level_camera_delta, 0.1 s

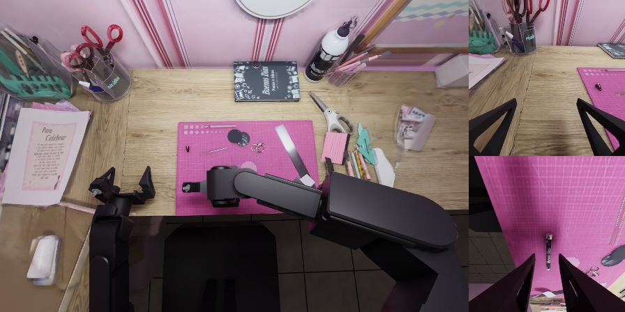R -5 566 19, 9 100 1, -3 0 100, 38. L -287 551 64, -2 40 92, 100 -2 3, 99. Camera 613, 2 98 19, 100 -2 0

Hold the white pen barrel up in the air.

R488508503500500500487
